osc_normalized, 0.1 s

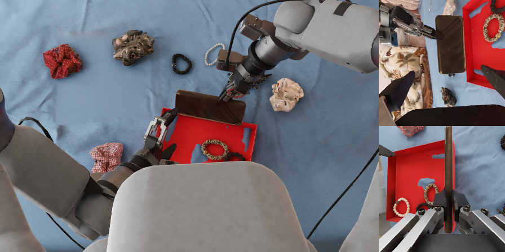R 488 -80 120, -17 45 -88, 92 -24 -31, 11. L 416 24 157, 74 -51 -43, -45 8 -89, 100. Camera -36 14 1327, 36 -1 -93, -4 -100 0

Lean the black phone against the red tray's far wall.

[0.006, -0.002, -0.067, -0.006, -0.026, 0.000, 1.00, 0.001, -0.005, -0.001, 0.000, 0.000, 0.000, -0.99]
